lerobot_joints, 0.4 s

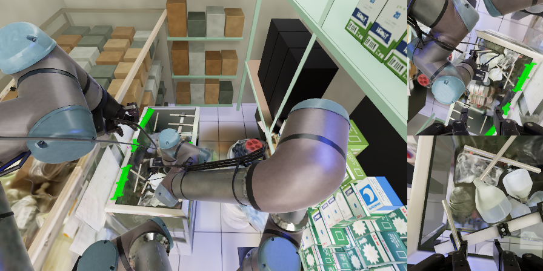R joints -30 -100 -123 -46 90 148, 346 78 59, 0 1 -100, 100 4 0, 37. L joints -61 -47 -99 -108 73 11, 279 172 483, 37 -13 -92, -24 94 -24, 36. Camera -110 -31 894, 66 -2 -75, -2 -100 1
{"right_j1.pos": -29.5, "right_j2.pos": -100.4, "right_j3.pos": -122.7, "right_j4.pos": -46.1, "right_j5.pos": 90.1, "right_j6.pos": 148.5, "right_grip.pos": 42, "left_j1.pos": -61.3, "left_j2.pos": -46.8, "left_j3.pos": -99.4, "left_j4.pos": -108.2, "left_j5.pos": 72.9, "left_j6.pos": 10.6, "left_grip.pos": 42}

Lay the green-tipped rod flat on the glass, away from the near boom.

{"right_j1.pos": -25.7, "right_j2.pos": -109.1, "right_j3.pos": -111.2, "right_j4.pos": -49.4, "right_j5.pos": 89.5, "right_j6.pos": 179.1, "right_grip.pos": 42, "left_j1.pos": -61.3, "left_j2.pos": -46.8, "left_j3.pos": -99.4, "left_j4.pos": -108.2, "left_j5.pos": 72.9, "left_j6.pos": 10.6, "left_grip.pos": 41}
